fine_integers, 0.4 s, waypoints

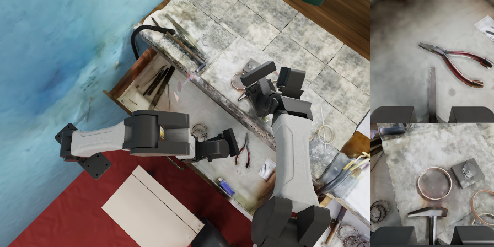R 484 -5 16, 24 50 -83, 95 -30 9, 11. L 331 -3 -192, 59 -30 -75, -52 -85 -7, 9. Camera 149 -7 755, 18 17 -97, 68 -74 -1
48409,-537,1643,-22219,-16714,-7457,1140,33085,-326,-19213,27020,-8008,10582,934

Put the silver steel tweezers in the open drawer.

48425,-175,1819,-22043,-16514,-7520,0,33556,-1272,-18743,26500,-7803,10939,0
